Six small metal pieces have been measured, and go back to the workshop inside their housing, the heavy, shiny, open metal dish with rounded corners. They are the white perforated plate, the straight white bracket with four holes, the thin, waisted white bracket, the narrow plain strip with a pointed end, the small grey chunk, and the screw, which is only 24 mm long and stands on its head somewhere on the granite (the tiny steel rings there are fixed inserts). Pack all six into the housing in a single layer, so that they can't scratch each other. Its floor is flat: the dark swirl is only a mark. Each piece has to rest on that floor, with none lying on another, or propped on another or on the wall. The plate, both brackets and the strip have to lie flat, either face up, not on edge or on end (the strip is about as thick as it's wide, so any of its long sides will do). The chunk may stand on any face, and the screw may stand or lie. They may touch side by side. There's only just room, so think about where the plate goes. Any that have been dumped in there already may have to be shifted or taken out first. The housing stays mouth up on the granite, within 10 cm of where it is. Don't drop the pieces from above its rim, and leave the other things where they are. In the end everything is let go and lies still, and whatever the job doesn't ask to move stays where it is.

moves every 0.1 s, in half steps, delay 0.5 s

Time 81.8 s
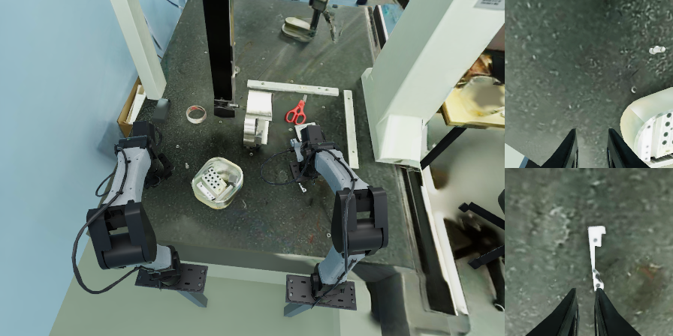C559 R551717369494596528595496532016 L432708358495598518575492565025

R499514528
R499506528
R499498528506500503500
R499494528506500503500
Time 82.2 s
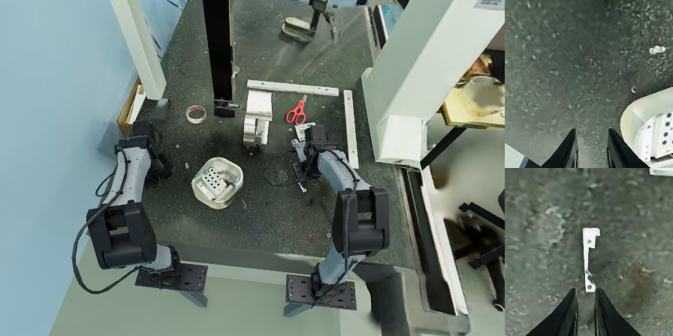C559 R552717370494596528593495536016 L432708358495598518575492565025

R499492528506500503500
R499492528506502503500
R499494528506502503500
R500496521
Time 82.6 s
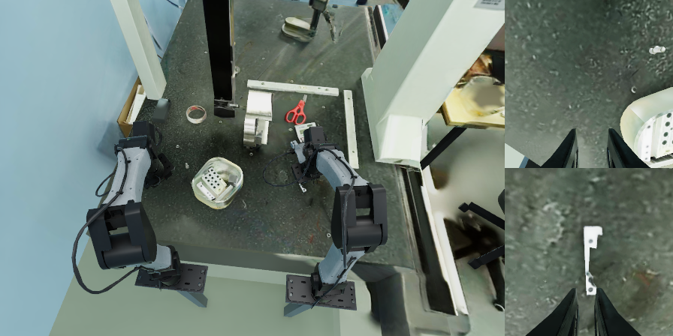C559 R551720370494596526593496536016 L432708358495598518575492565025

R500498513
R502498508
R500498504
hold
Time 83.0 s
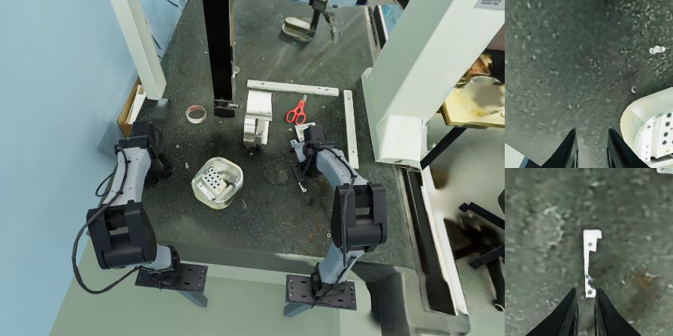C559 R551719372494596527593496537016 L432708358495598518575492565025

hold
hold
hold
R501528497491500500509
